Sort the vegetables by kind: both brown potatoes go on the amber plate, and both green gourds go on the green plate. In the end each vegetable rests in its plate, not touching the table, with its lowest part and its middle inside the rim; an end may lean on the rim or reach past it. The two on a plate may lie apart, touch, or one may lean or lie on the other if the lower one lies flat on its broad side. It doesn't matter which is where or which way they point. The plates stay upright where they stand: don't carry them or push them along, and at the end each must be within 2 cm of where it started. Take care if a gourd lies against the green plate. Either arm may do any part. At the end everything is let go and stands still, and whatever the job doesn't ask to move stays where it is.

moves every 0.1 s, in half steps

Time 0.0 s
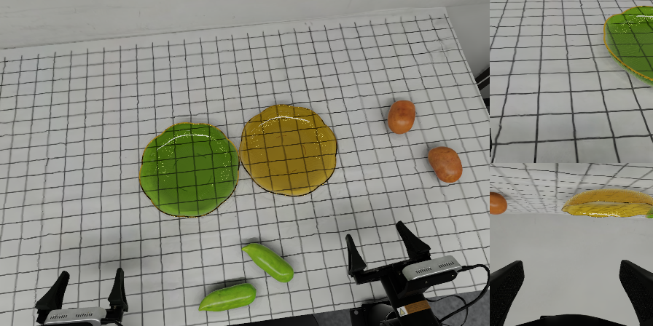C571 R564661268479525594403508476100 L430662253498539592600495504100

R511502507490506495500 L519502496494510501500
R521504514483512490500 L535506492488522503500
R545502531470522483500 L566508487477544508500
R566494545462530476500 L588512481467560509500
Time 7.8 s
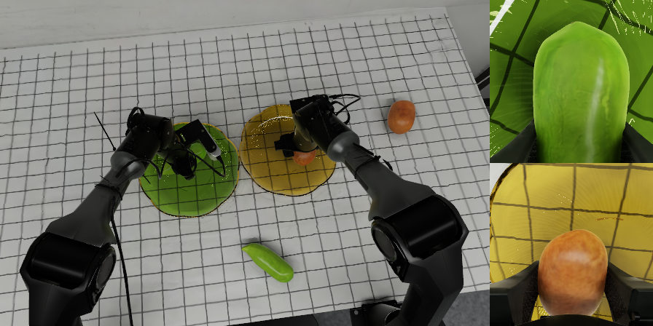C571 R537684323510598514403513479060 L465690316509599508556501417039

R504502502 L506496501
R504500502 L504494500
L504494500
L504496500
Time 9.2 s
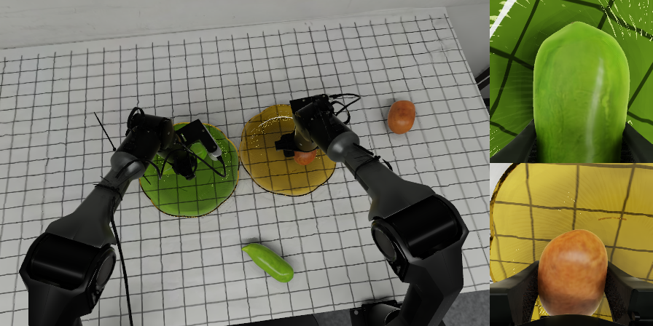C571 R537685323511598515403514478060 L465690316510599508556501417039

R500500500500500500517 L500500500500500500517
R498500500500500500517 L500498500500500500517
R496480498500498500510 L498476500500500500510
R497458494 L498454498
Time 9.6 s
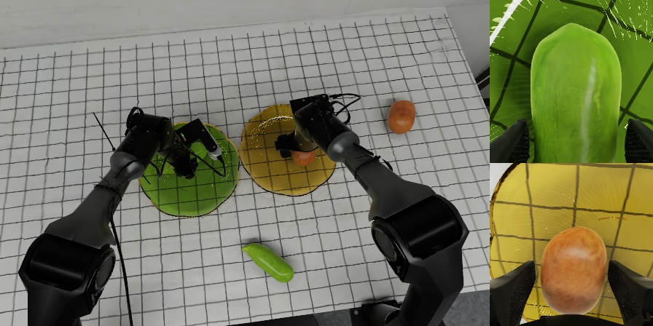C571 R537684323511598515403514478076 L466688317510599509556502417055

R503416490504500504500 L515424471502510500500
R511378491507500507500 L532404443502520502500
R552380503509510509505 L562424406502540504506
R595400518507522511505 L583452380497554508506
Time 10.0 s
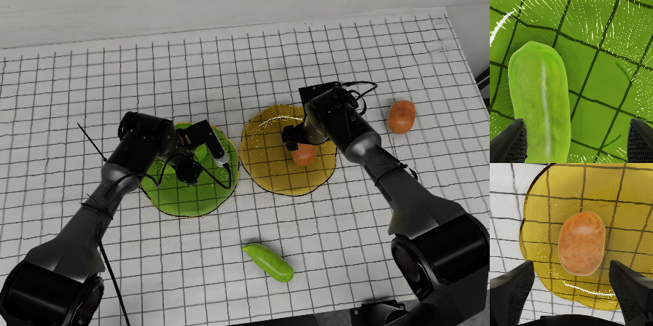C571 R541668323508598520403512481079 L473673308512599511544505410059

R634442530505532511506 L592486367497566512507
R649470538503536510500 L595502365501570512500
R651490540503536510506 L594508367503574512506
R648498544503534512500 L594508373507576509500
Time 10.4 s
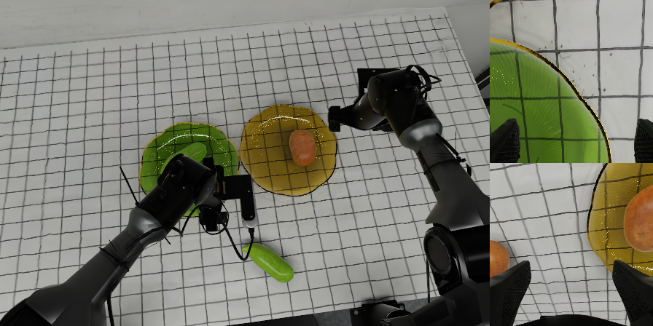C571 R565663329508598519400507502086 L489672284511599506505505400067

R648508548505532511505 L595508377507578507506
R646512550507530511500 L597508378509578507500
R640514549509528509505 L595510383509574507505
R635514550511526507500 L591514385508570505500
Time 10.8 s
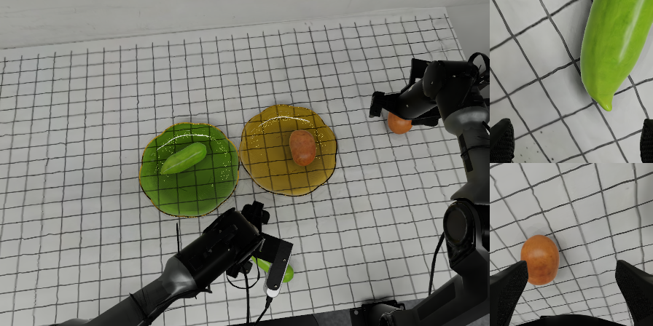C571 R586665336507598520402503518091 L503673265511599505466508406073

R600520541510520505500 L567522417506552505500
R569524531508512505500 L546530445504536504500
R534516520506506505500 L521530476504520504500
R512506515 L505524494502508504500
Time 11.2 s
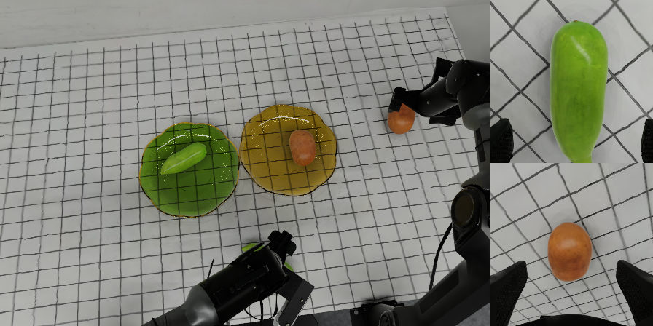C571 R600670340507597522404501527093 L512675253513599504444511418074

R503496512 L496518502
R503492510 L496516504
R503494508 L496514504
R503494508 L496514504
